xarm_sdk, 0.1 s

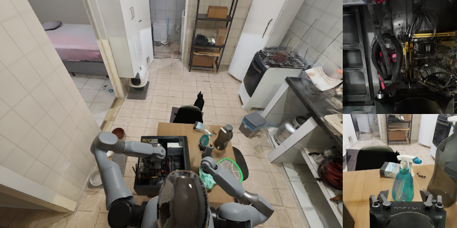R 584 -237 158, 85 -14 -50, -16 -99 0, 74. L 417 143 54, 16 1 -99, -8 100 0, 4. Camera -89 33 1241, 67 3 -74, 6 -100 2
right.set_servo_cartesian([584.0, -236.6, 158.1, -180.0, -59.8, -9.0])
right.set_gripper_position(616)
left.set_servo_cartesian([417.2, 142.7, 54.3, 180.0, 9.0, -175.3])
left.set_gripper_position(36)

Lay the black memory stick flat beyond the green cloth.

right.set_servo_cartesian([583.9, -236.4, 157.9, -180.0, -59.9, -9.0])
right.set_gripper_position(628)
left.set_servo_cartesian([417.2, 142.5, 62.4, 180.1, 8.9, -175.3])
left.set_gripper_position(0)
